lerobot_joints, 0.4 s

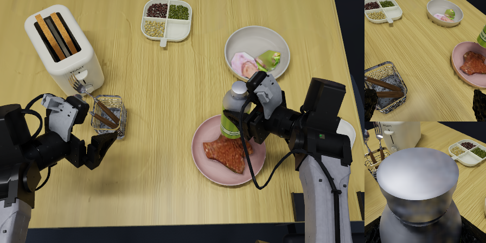R joints -14 73 56 -34 -53 -42, 332 -154 226, 57 68 -46, 75 -66 -5, 62. L joints 11 60 50 -38 44 25, 287 144 228, 60 -60 -53, -61 -77 18, 94. Camera 40 -28 873, 36 -1 -93, -2 -100 0
{"right_j1.pos": -14.2, "right_j2.pos": 73.3, "right_j3.pos": 56.2, "right_j4.pos": -33.8, "right_j5.pos": -53.3, "right_j6.pos": -41.6, "right_grip.pos": 66, "left_j1.pos": 10.8, "left_j2.pos": 60.1, "left_j3.pos": 50.4, "left_j4.pos": -37.8, "left_j5.pos": 44.0, "left_j6.pos": 24.8, "left_grip.pos": 100}

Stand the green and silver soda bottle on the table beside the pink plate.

{"right_j1.pos": 4.1, "right_j2.pos": 83.7, "right_j3.pos": 69.8, "right_j4.pos": -35.5, "right_j5.pos": -59.4, "right_j6.pos": -44.4, "right_grip.pos": 22, "left_j1.pos": 6.7, "left_j2.pos": 62.8, "left_j3.pos": 37.9, "left_j4.pos": -6.9, "left_j5.pos": 59.6, "left_j6.pos": 25.2, "left_grip.pos": 100}
